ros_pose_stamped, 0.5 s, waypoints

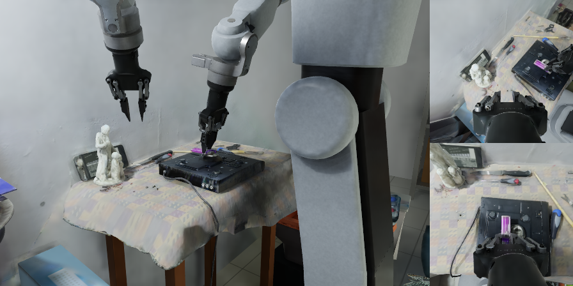R 347 -7 79, 26 1 -97, 7 -100 1, 21. L 399 182 190, 27 -32 -91, -76 -65 0, 28. Camera -238 682 352, 60 -75 -27, -78 -63 0
right_pose: {position: {x: 0.3469, y: -0.0075, z: 0.0791}, orientation: {x: 0.991, y: 0.038, z: 0.130, w: 0.000}}
right_gripper: {position: 0.0213}
left_pose: {position: {x: 0.3990, y: 0.1823, z: 0.1898}, orientation: {x: 0.886, y: -0.410, z: 0.195, w: 0.090}}
left_gripper: {position: 0.0275}

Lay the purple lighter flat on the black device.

right_pose: {position: {x: 0.3377, y: 0.0110, z: 0.0602}, orientation: {x: 0.991, y: 0.033, z: 0.130, w: 0.001}}
right_gripper: {position: 0.0094}
left_pose: {position: {x: 0.3989, y: 0.1823, z: 0.1897}, orientation: {x: 0.886, y: -0.410, z: 0.196, w: 0.090}}
left_gripper: {position: 0.0282}
